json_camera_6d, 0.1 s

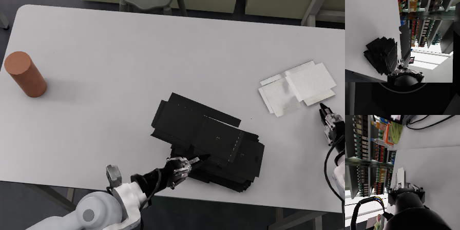R 433 -18 1176, -16 -68 71, 19 69 70, 24. L 84 99 971, 86 -35 37, 11 -59 -80, 1. Camera 1117, 0 -36 -93
{"right": {"position": [0.433, -0.018, 1.176], "rotation": [0.969, -0.246, -0.023, 0.191, 0.687, 0.701], "gripper": 0.024}, "left": {"position": [0.084, 0.099, 0.971], "rotation": [-0.504, -0.729, 0.463, 0.110, -0.585, -0.803], "gripper": 0.001}}

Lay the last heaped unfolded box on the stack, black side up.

{"right": {"position": [0.432, -0.020, 1.179], "rotation": [0.967, -0.254, 0.005, 0.179, 0.696, 0.696], "gripper": 0.024}, "left": {"position": [0.084, 0.100, 0.971], "rotation": [-0.502, -0.730, 0.463, 0.111, -0.586, -0.803], "gripper": 0.000}}
